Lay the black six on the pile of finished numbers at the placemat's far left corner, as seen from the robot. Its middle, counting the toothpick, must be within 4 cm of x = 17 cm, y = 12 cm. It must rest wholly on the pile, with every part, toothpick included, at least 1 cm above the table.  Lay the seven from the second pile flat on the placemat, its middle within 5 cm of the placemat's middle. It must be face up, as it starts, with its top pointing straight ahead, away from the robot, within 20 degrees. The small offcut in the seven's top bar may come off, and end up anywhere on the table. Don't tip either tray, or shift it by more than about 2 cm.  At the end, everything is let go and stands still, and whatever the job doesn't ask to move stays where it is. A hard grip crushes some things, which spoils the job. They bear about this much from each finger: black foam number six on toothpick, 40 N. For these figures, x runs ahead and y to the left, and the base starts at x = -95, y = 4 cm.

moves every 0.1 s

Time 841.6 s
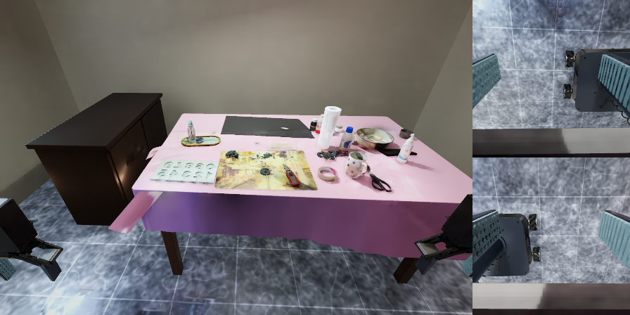C533 R610623320499600503600501495085 L392623318499600500600501499087 E500532

B504498503
R500499502 B509496510
R500499502 B513495516
B516493517
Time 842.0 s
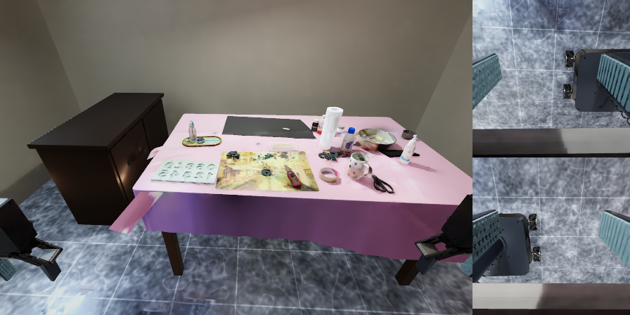C534 R610622317499600502600501496085 L391621314499600500600501499086 E500532

B517493520
B517493521
B516492521
B516492521
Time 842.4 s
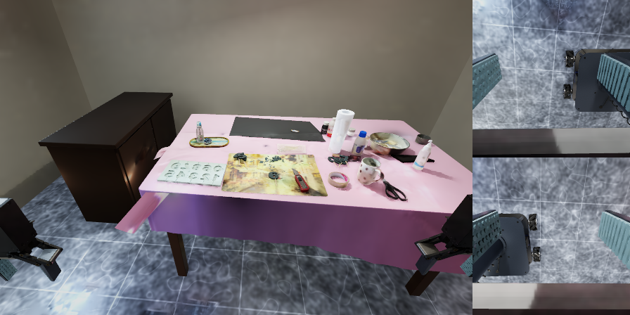C532 R613623324499600502600501495085 L394623322499600500600501499086 E500532

B516492521
B516493521
B517493521
B517493521
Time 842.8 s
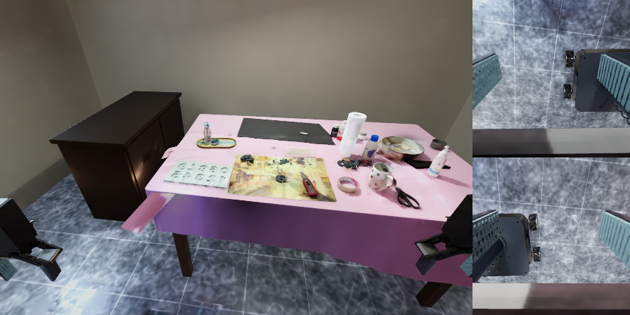C533 R611621319499600502600501496085 L392620316499600500600501499086 E500532

B517492521
B516492521
B516492521
B516492521
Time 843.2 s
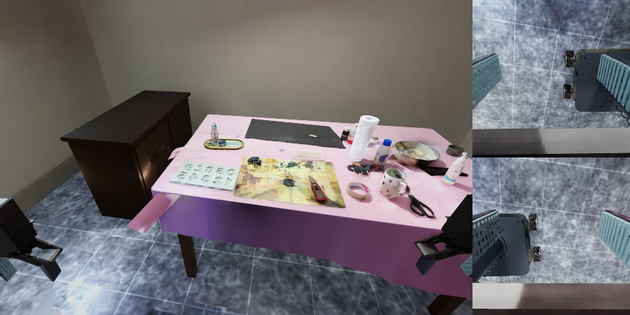C532 R607620324499600502600501497085 L389619319499600500600501500086 E500532

B516493521
B516493521
B516493521
B516492521
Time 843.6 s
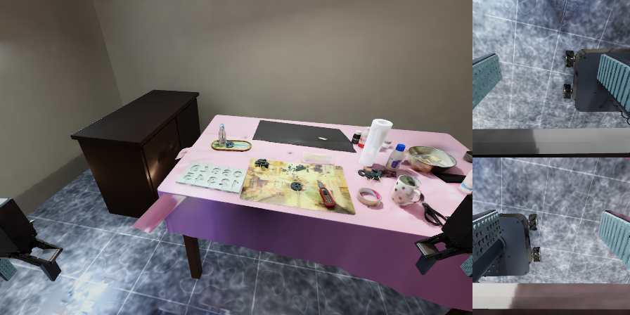C532 R611622318499600502600501494085 L392621319499600500600501498086 E500532

B516492521
B517492521
B517492521
B517492521
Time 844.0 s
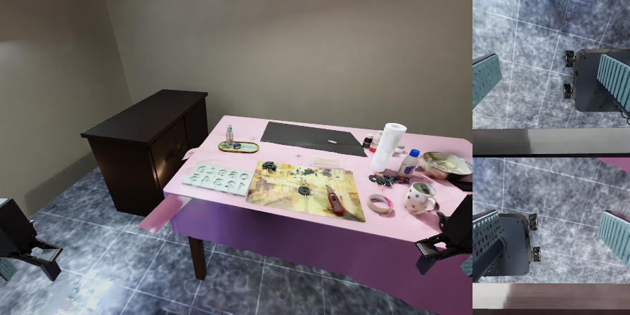C533 R607620324499600502600501496085 L389619321499600500600501499086 E500532

B516492521
B516492521
B516493521
B516493522
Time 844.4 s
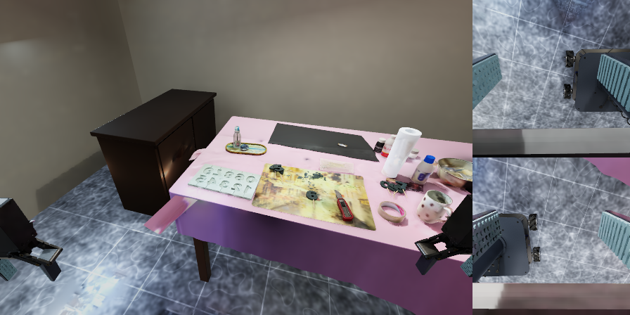C533 R608622320499600502600501496085 L390621317499600500600501499086 E500532

B516493522
B516492521
B516492521
B516492521
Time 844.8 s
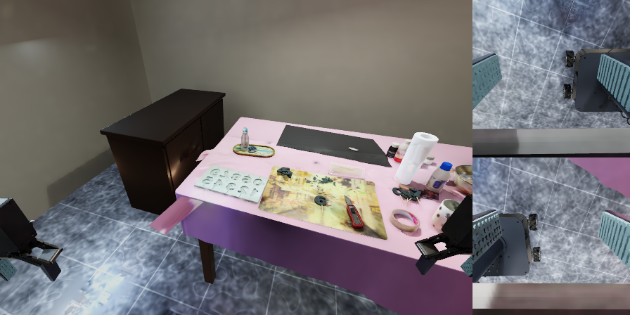C533 R610622319499600502600501496085 L392621316499600500600501499086 E500532

B516492521
B516492521
B516492521
B516493521
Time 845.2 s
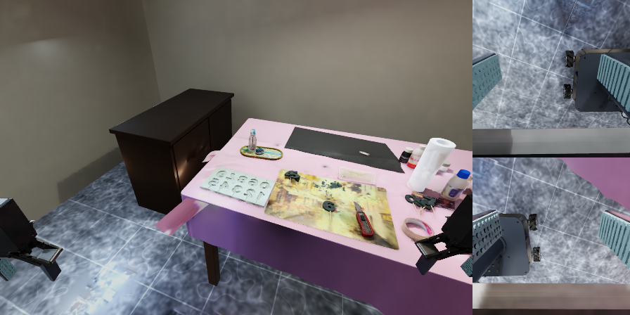C533 R610621317499600502600501495085 L391620315499600500600501499086 E500532

B516493521
B516493521
B516492521
B516492521
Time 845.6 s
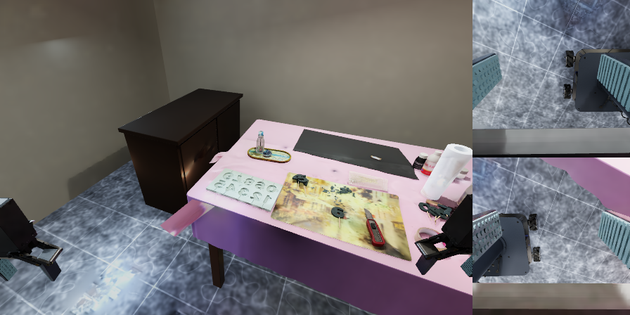C533 R612619318499600502600501495085 L394618316499600500600501499086 E500532

B516492521
B516492521
B516492521
B516492521
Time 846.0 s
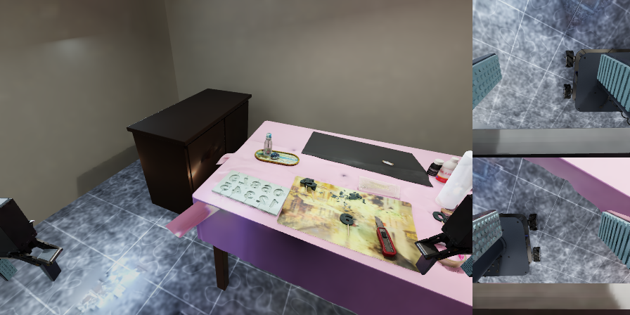C532 R613620318499600502600501496085 L395620313499600500600501500086 E500532

B516492521
B516493522
B516493521
B516493521
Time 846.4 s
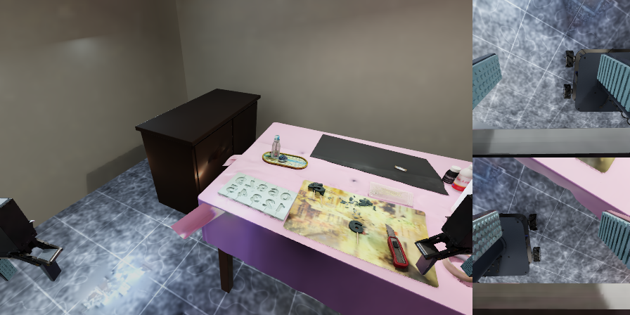C533 R609620321499600502600501495085 L391620318499600500600501499086 E500532

B516493521
B517493521
B517493521
B517494521
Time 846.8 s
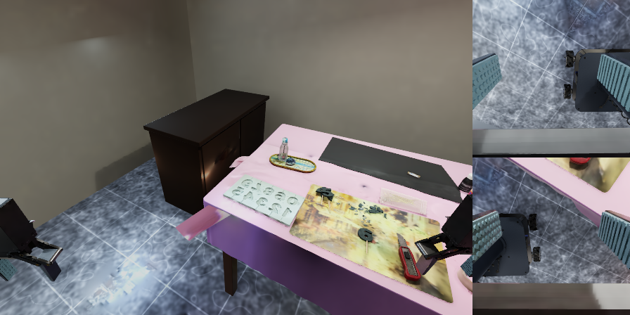C532 R613620315499600502600501496085 L394619312499600500600501499086 E500532

B517494521
B517494521
B517494521
B517494522
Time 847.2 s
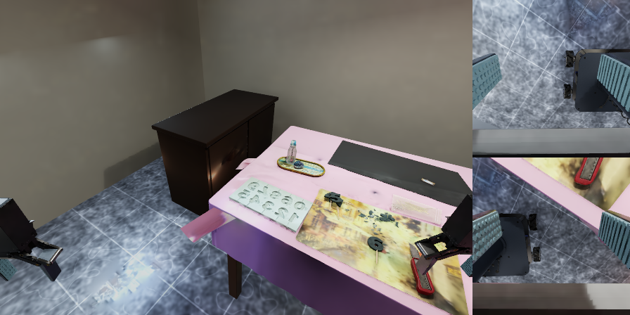C533 R609621321499600502600501496085 L390621318499600500600501499086 E500532

B517495521
B517495521
B517495521
B517494521
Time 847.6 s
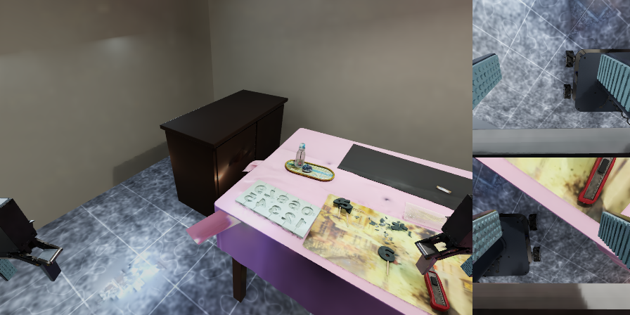C532 R611619319499600502600501495085 L392619317499600500600501499086 E500532

B517494521
B517494521
B517494521
B517494521
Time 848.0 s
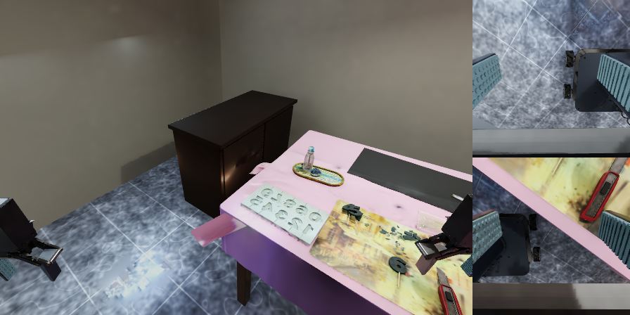C532 R609619321499600502600501495085 L391619318499600500600501499086 E500532

B517494521
B517494521
B517494521
B517494521
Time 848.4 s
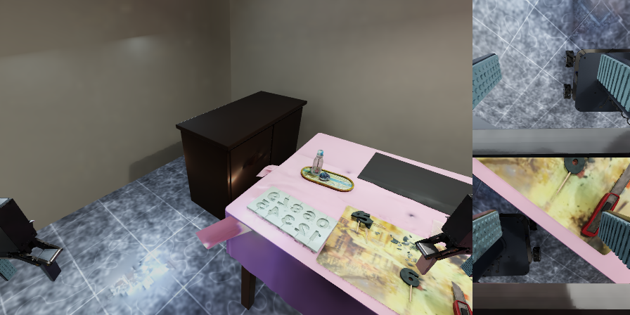C532 R612620316499600502600501495085 L394619315499600500600501498086 E500532

B517494521
B517494521
B517495522
B517495521
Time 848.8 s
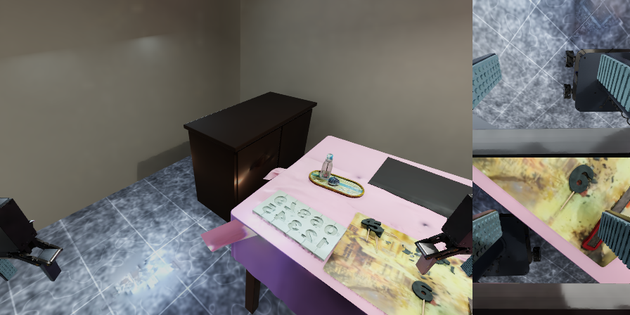C533 R613624316499600502600501495085 L395624313499600500600501499086 E500532

B517494521
B512496516
B508497510
B504499505
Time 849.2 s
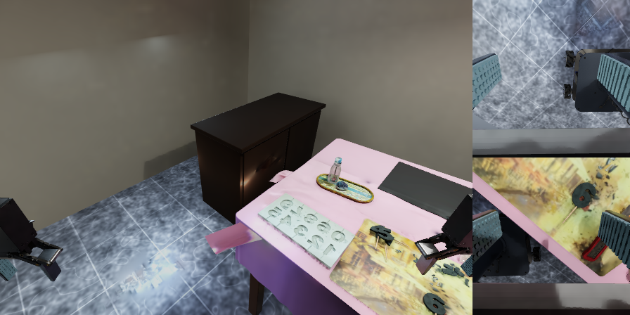C533 R607623318499600502600501496085 L388623315499600500600501499086 E500532

hold
hold
hold
E174541
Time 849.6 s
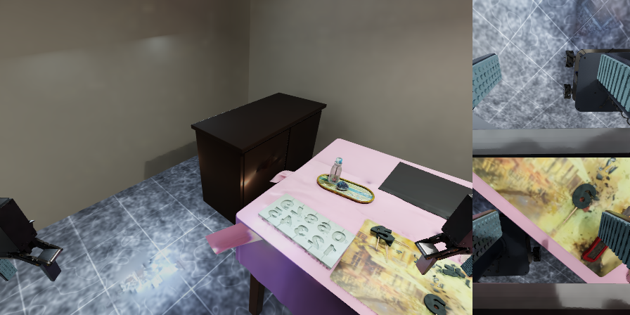C533 R607623318499600502600501496085 L388623315499600500600501499086 E493533

E174541
E222514
E292501
E364500
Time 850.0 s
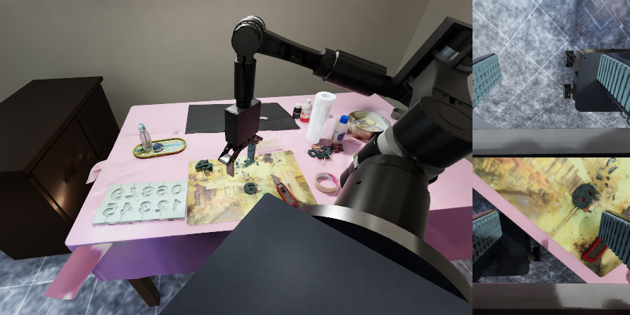C541 R504618374498600501566501575085 L369618203500600499564501577086 E446540

E435500
E485500
hold
hold
R499507505499505500500
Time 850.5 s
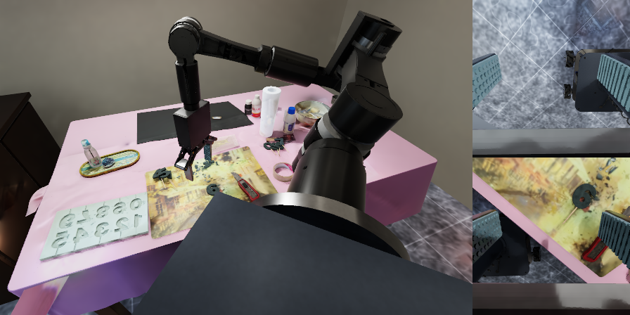C541 R472618371497600500548501588085 L382617172500600499543501590086 E435540

R499527516498517500500
R503549529498529499500
R511560538498534497500
R518557537499530497500
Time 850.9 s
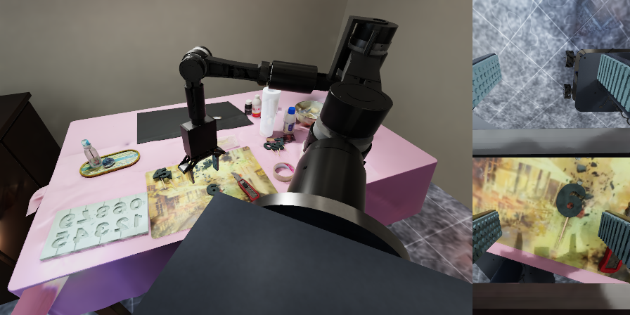C541 R473635382498600499577502564085 L382617172500600499543501590086 E435540

R516539525501519498500
R508516510501507498500
R502503502
hold
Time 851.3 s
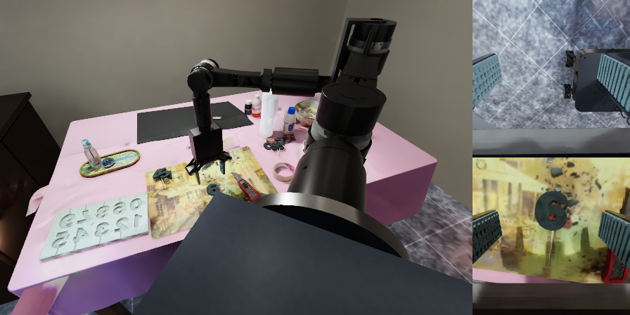C541 R477645389500600500586500550085 L382617172500600499543501590086 E435540

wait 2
R501505500500500500474
R501510500500500501474
R500510499499500501481
R501509499
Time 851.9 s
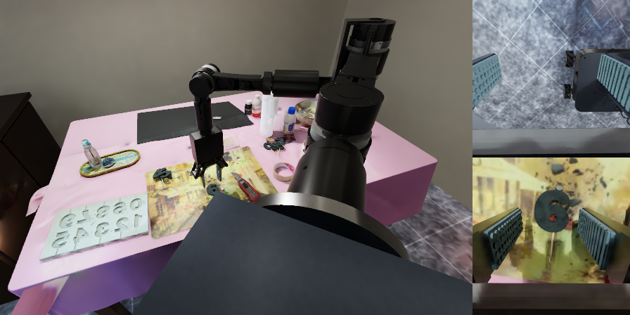C541 R477649389500600499586500550055 L382617172500600499543501590086 E435540

R501508499500500500506
R501508500
R500506500
R500505500
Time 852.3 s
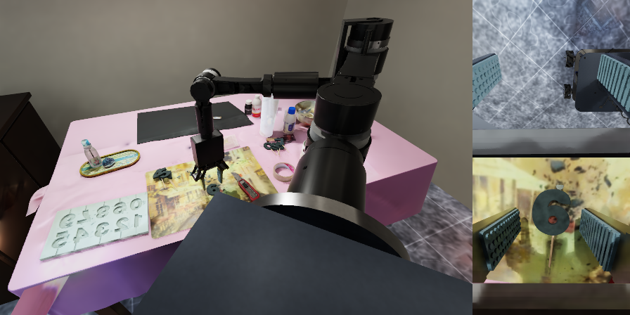C541 R478652389500600499586501550057 L382617172500600499543501590086 E435540

R500505500
R500505500
R500505500
R500504500
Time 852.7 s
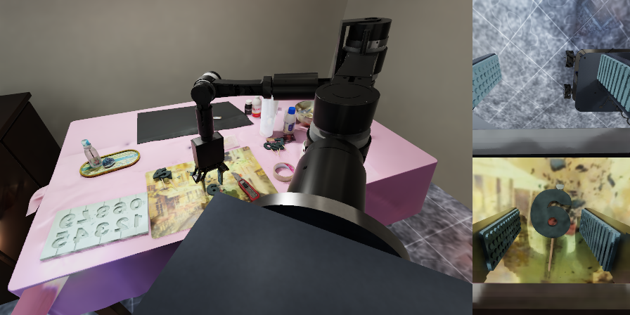C541 R478654389500600499586501550057 L382617172500600499543501590086 E435540

R500503500
R500503500
R500503500
R500503500
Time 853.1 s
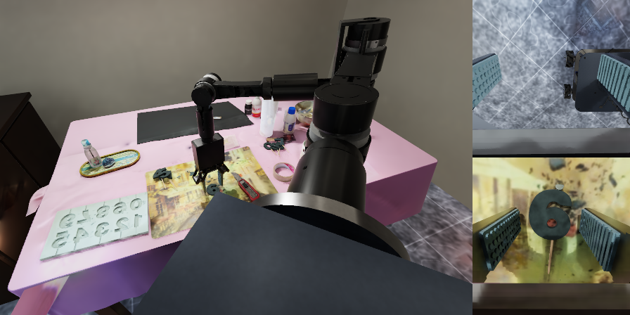C541 R478655389500600499586501550057 L382617172500600499543501590086 E435540

R500503500
R500503500
R500502500
R500502500
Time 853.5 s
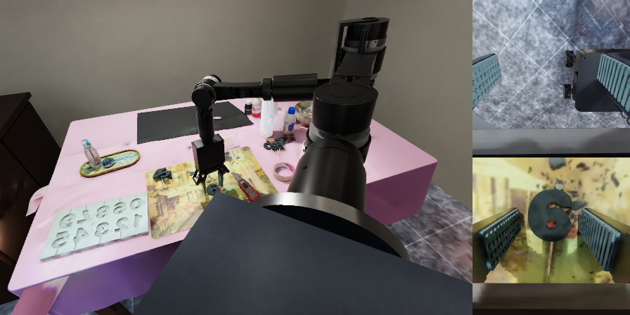C541 R478656389500600499586501550057 L382617172500600499543501590086 E435540

R500502500
R500502500
R500503500
R500503500
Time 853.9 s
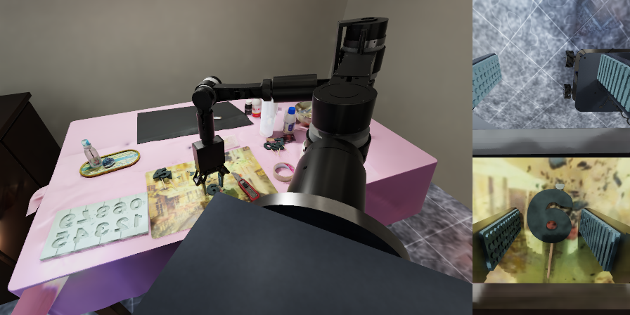C541 R478657389500600499586501550057 L382617172500600499543501590086 E435540

R500502500
R500502500
hold
hold
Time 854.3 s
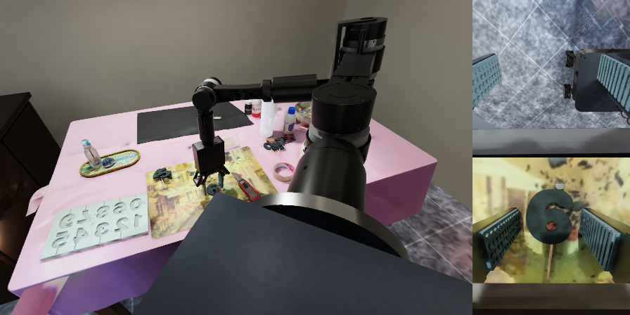C541 R478658389500600499586501550057 L382617172500600499543501590086 E435540

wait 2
R499500500500500500495
R500500500500500500495
R500500500500500500495
R500500501500500500495
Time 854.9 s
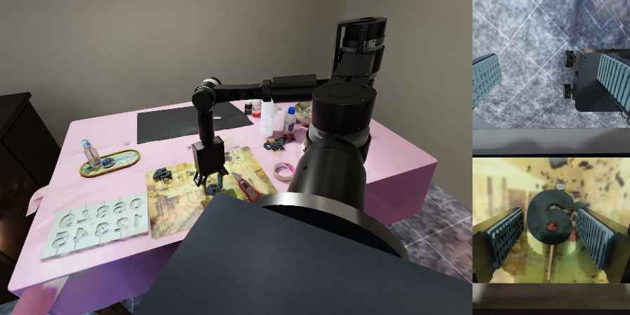C541 R478658389500600499586501550052 L382617172500600499543501590086 E435540

R500500500500500500495
R500500500500500500495
R500500500500500500495
R500500500500500500495
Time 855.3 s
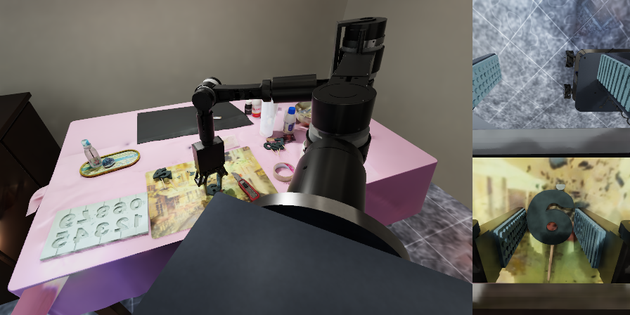C541 R478658389500600499586501550045 L382617172500600499543501590086 E435540

R500500500500500500495
R500500500500500500495
R500500500500500500495
R500500500500500500495
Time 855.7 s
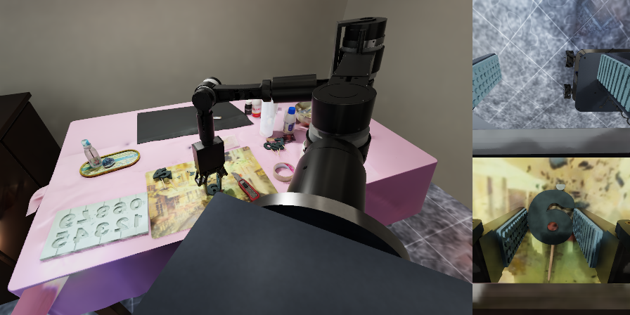C541 R478658389500600499586501550044 L382617172500600499543501590086 E435540

R499494500500500500507
R499488501
R498486501
R498486500
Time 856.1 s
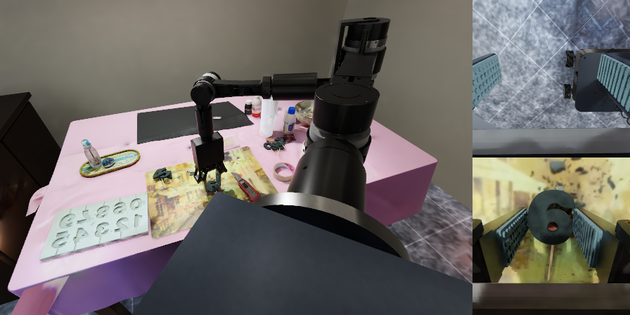C541 R477653389500600499586500550044 L382617172500600499543501590086 E435540

R498486501
R498486501
R498486500
R498486500
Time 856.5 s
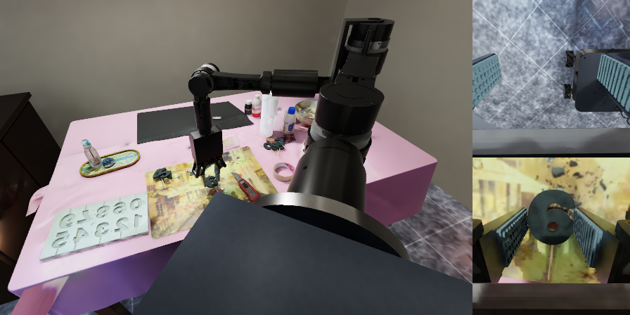C541 R477647389500600499586500550044 L382617172500600499543501590086 E435540

R498491501
R499497500
hold
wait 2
R498500502
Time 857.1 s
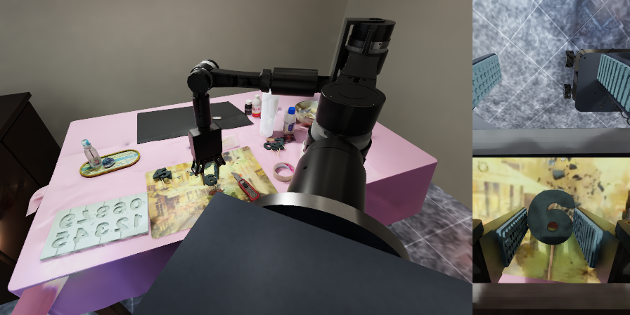C541 R476646390500600499587501550044 L382617172500600499543501590086 E435540

R491499507500502500500
R483499512500504500500
R475498515500506500500
R468498517500507500500
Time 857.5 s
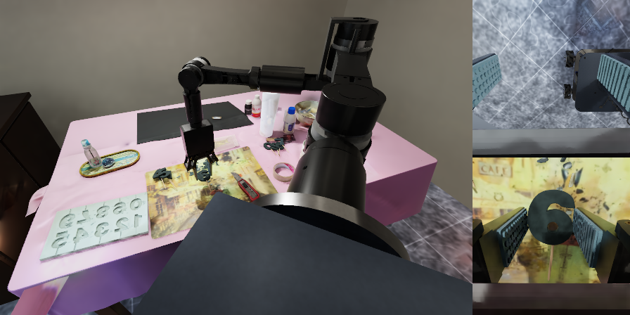C541 R468645395500600499590500543044 L382617172500600499543501590086 E435540

R461497517500507500500
R457496515500508500500
R455496511500509500500
R454496507500509500500
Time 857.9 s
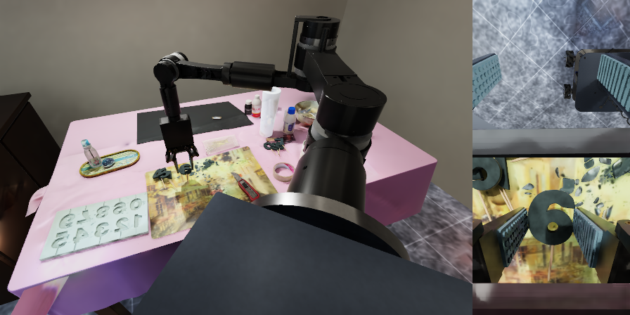C541 R450644402500600500595500530044 L382617172500600499543501590086 E435540

R456496504500508500500
R460495501500508500500
R464496498500507499500
R470496496500506499500
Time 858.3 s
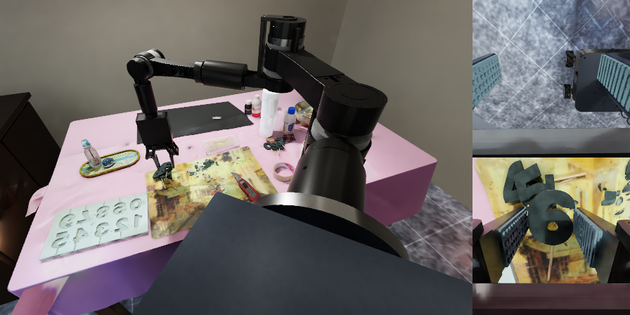C541 R433642403500600499598500518044 L382617172500600499543501590086 E435540

R478497495500504500500
R487499497
R495500498
hold
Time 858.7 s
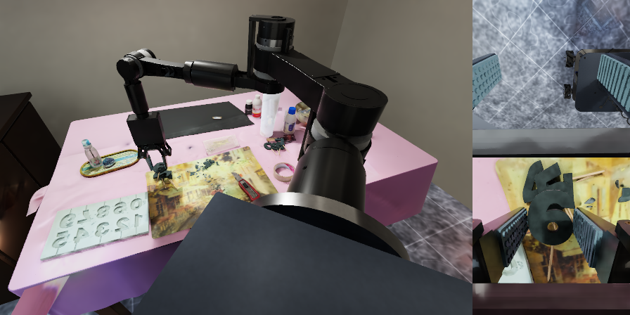C541 R429642402500600499599500516044 L382617172500600499543501590086 E435540

hold
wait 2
R500503505500501500500
R499507509
R499508509
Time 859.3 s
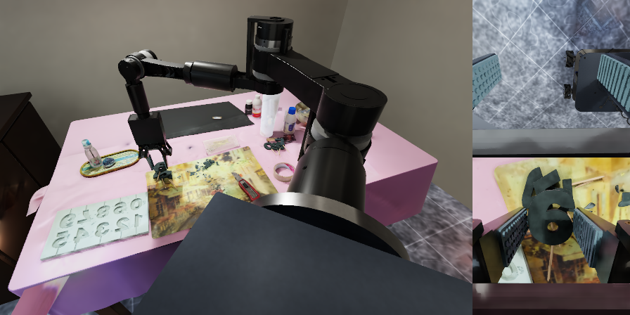C541 R428643404500600499599500515044 L382617172500600499543501590086 E435540

R499506507
R499506506
R499507506
R500506505
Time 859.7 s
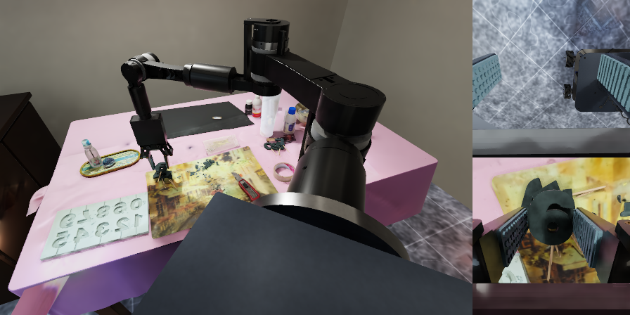C541 R428645406500600499599500515044 L382617172500600499543501590086 E435540

R500505504
R499505504
R499505503
R500504502
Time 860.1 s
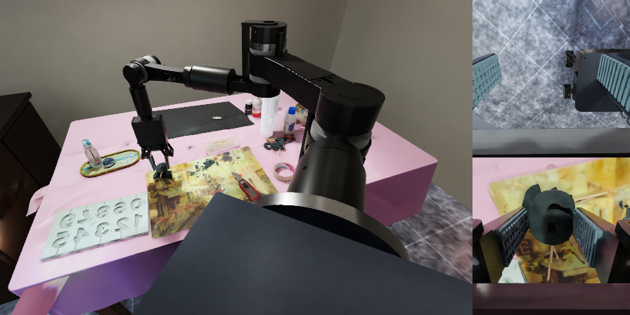C541 R428648408500600499599500515044 L382617172500600499543501590086 E435540

R500503501
R500504500
R500504500
R500504500
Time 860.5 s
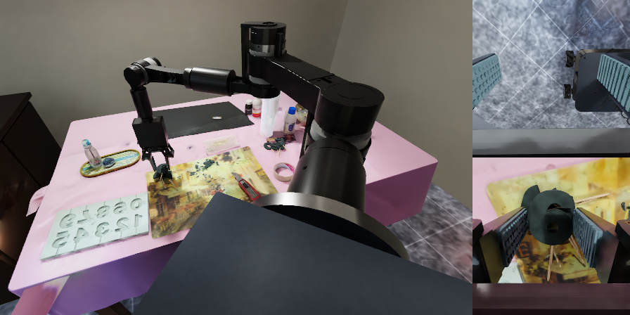C541 R428649408500600499599500515044 L382617172500600499543501590086 E435540

R500503500
R500503500
R500503500
R500502501
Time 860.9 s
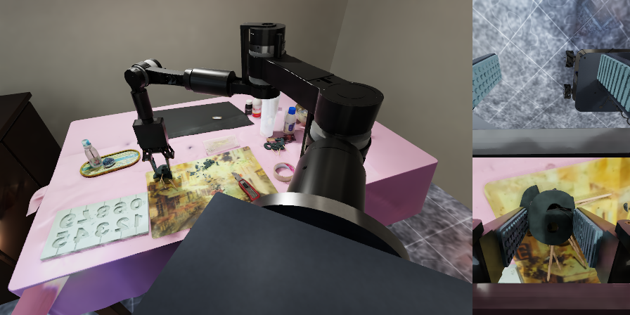C541 R428650408500600499599500515044 L382617172500600499543501590086 E435540

R500502500
R499503500
R500503500
R500502500
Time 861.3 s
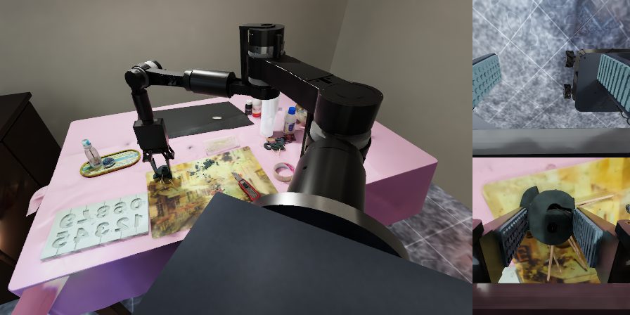C541 R428652408500600499599500515044 L382617172500600499543501590086 E435540

R500502500
R500502500
R500502500
R500503500
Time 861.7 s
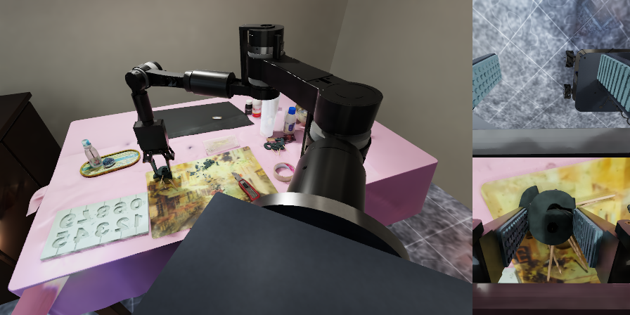C541 R428652408500600499599500515044 L382617172500600499543501590086 E435540

R500502500
hold
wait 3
R499500500500501500514
R500500500500501500514
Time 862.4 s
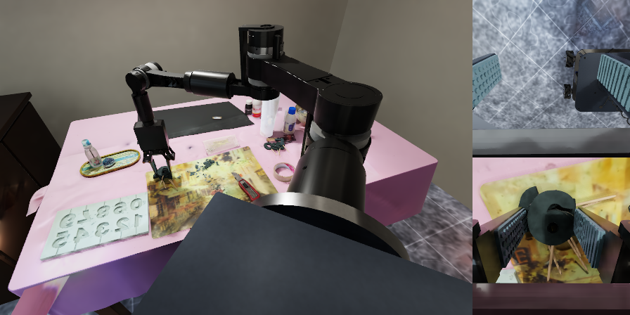C541 R428653409500600499599500514049 L382617172500600499543501590086 E435540

R500500500500500500511
hold
hold
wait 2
R500494501
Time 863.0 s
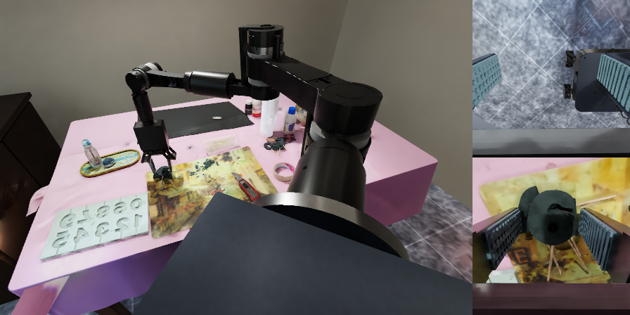C541 R428652409500600499599500514055 L382617172500600499543501590086 E435540

R501488501
R501486502
R500486502
R500486502
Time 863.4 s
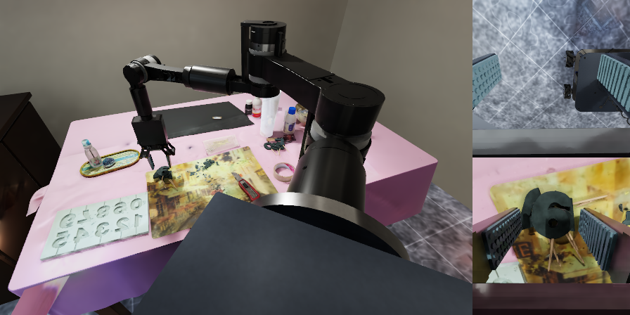C541 R428647409500600500599500514055 L382617172500600499543501590086 E435540

R501486501
R501486501
R500486501
R500491501
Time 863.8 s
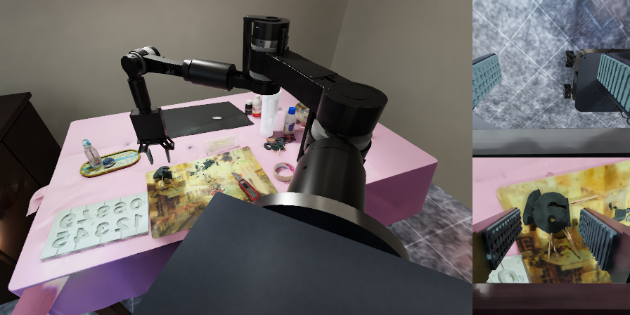C541 R428641410500600500599500514055 L382617172500600499543501590086 E435540

R500496501
hold
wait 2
R506500502
R511500504
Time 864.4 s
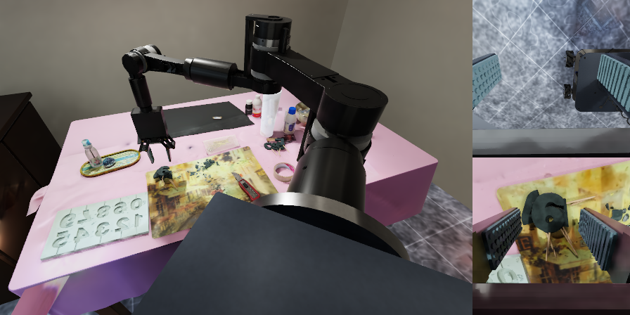C541 R430641410500600500599500515055 L382617172500600499543501590086 E435540

R513500505501500501500
R513501505
R514500506
R514500506500501501500
